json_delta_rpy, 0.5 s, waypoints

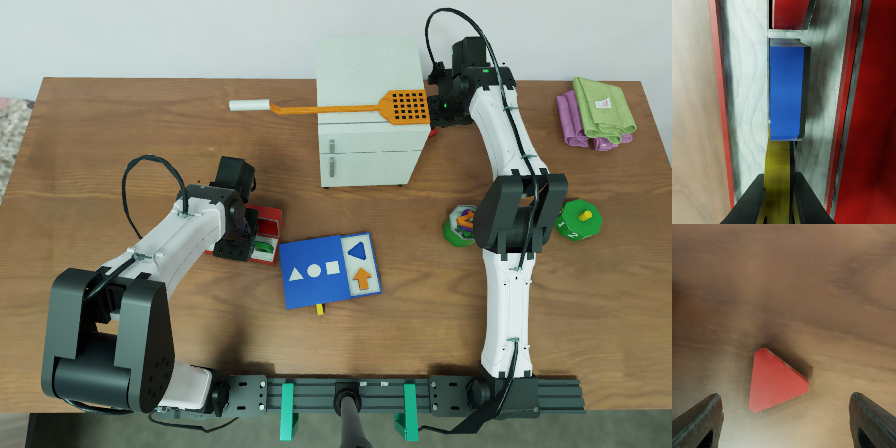R 600 -217 62, 38 6 -92, 16 -99 0, 59. L 294 216 51, 8 5 -100, 98 -16 7, 12. Camera 67 33 794, 34 -1 -94, 0 -100 1

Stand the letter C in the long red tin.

{"right": {"rotation": {"roll": 0.1, "pitch": 0.1, "yaw": 0.0}, "grip": 0.66}, "left": {"position": {"x": -2.0, "y": -2.6, "z": -4.0}, "rotation": {"roll": -1.4, "pitch": 1.8, "yaw": -0.8}, "grip": 0.06}}
